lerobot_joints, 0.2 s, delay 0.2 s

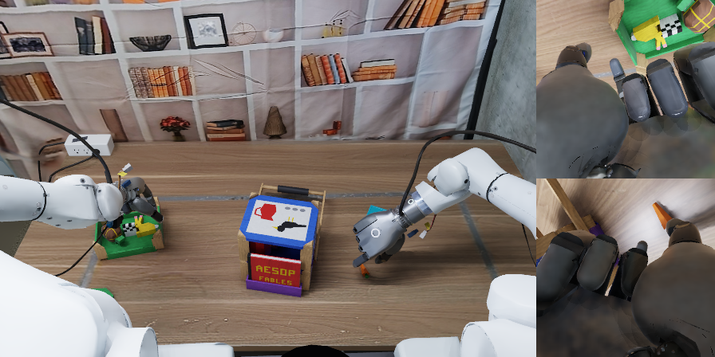R joints 4 -56 -75 -79 -113 56 -55, 480 -212 58, 34 2 -94, 7 -100 0, 32, tips -61 -143 232, -59 -185 231, -28 -136 138, -7 -141 132, 7 -152 120. L joints -64 61 158 -109 -43 22 21, 581 308 134, -4 -27 -96, 84 52 -18, 29, tips -64 148 221, -64 185 220, -32 148 126, -15 158 120, 5 162 111. Camera -182 47 963, 73 -2 -68, -4 -100 -1
{"right_j1.pos": 4.3, "right_j2.pos": -56.3, "right_j3.pos": -75.0, "right_j4.pos": -78.8, "right_j5.pos": -113.1, "right_j6.pos": 55.8, "right_j7.pos": -54.7, "right_grip.pos": 34, "right_thumb_x.pos": -61.1, "right_thumb_y.pos": -142.6, "right_thumb_z.pos": 231.6, "right_index_x.pos": -59.2, "right_index_y.pos": -184.8, "right_index_z.pos": 230.9, "right_middle_x.pos": -28.1, "right_middle_y.pos": -136.2, "right_middle_z.pos": 137.7, "right_ring_x.pos": -6.8, "right_ring_y.pos": -140.8, "right_ring_z.pos": 132.5, "right_little_x.pos": 6.8, "right_little_y.pos": -152.2, "right_little_z.pos": 120.4, "left_j1.pos": -64.4, "left_j2.pos": 61.1, "left_j3.pos": 157.7, "left_j4.pos": -108.9, "left_j5.pos": -42.7, "left_j6.pos": 22.0, "left_j7.pos": 20.6, "left_grip.pos": 30, "left_thumb_x.pos": -64.5, "left_thumb_y.pos": 147.7, "left_thumb_z.pos": 220.5, "left_index_x.pos": -63.9, "left_index_y.pos": 185.2, "left_index_z.pos": 220.0, "left_middle_x.pos": -31.6, "left_middle_y.pos": 148.0, "left_middle_z.pos": 125.6, "left_ring_x.pos": -15.4, "left_ring_y.pos": 157.6, "left_ring_z.pos": 120.3, "left_little_x.pos": 4.6, "left_little_y.pos": 161.9, "left_little_z.pos": 111.2}

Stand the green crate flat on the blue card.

{"right_j1.pos": 4.3, "right_j2.pos": -56.3, "right_j3.pos": -75.0, "right_j4.pos": -78.8, "right_j5.pos": -113.1, "right_j6.pos": 55.8, "right_j7.pos": -54.7, "right_grip.pos": 35, "right_thumb_x.pos": -61.2, "right_thumb_y.pos": -142.9, "right_thumb_z.pos": 231.6, "right_index_x.pos": -59.2, "right_index_y.pos": -184.7, "right_index_z.pos": 230.9, "right_middle_x.pos": -28.2, "right_middle_y.pos": -136.2, "right_middle_z.pos": 137.6, "right_ring_x.pos": -6.8, "right_ring_y.pos": -140.8, "right_ring_z.pos": 132.4, "right_little_x.pos": 6.8, "right_little_y.pos": -152.2, "right_little_z.pos": 120.4, "left_j1.pos": -57.4, "left_j2.pos": 60.4, "left_j3.pos": 156.2, "left_j4.pos": -98.5, "left_j5.pos": -29.2, "left_j6.pos": 15.4, "left_j7.pos": 19.2, "left_grip.pos": 33, "left_thumb_x.pos": -64.0, "left_thumb_y.pos": 148.6, "left_thumb_z.pos": 220.3, "left_index_x.pos": -63.8, "left_index_y.pos": 185.1, "left_index_z.pos": 220.0, "left_middle_x.pos": -31.6, "left_middle_y.pos": 148.0, "left_middle_z.pos": 125.5, "left_ring_x.pos": -15.5, "left_ring_y.pos": 157.7, "left_ring_z.pos": 120.2, "left_little_x.pos": 4.6, "left_little_y.pos": 161.9, "left_little_z.pos": 111.2}
